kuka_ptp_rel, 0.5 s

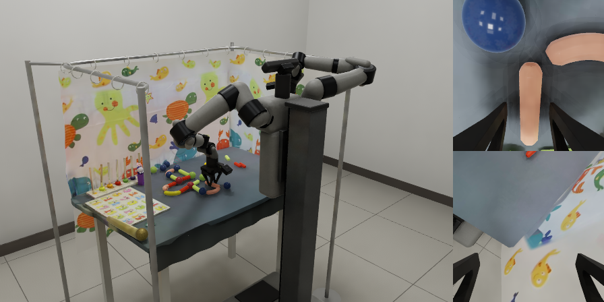R joints -134 100 -100 -141 68 80 -31, 198 -251 360, 29 1 -96, 62 -76 18, 89. L joints -40 52 -69 -115 -52 -20 -69, 323 93 19, 0 0 -100, -19 98 0, 40. Camera -1063 1170 821, 72 -60 -34, -64 -77 0

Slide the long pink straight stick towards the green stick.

L: PTP_REL {A1 -0.49, A2 0.23, A3 0.20, A4 -0.42, A5 0.58, A6 0.26, A7 -0.35}
L: GRIP(3.0)
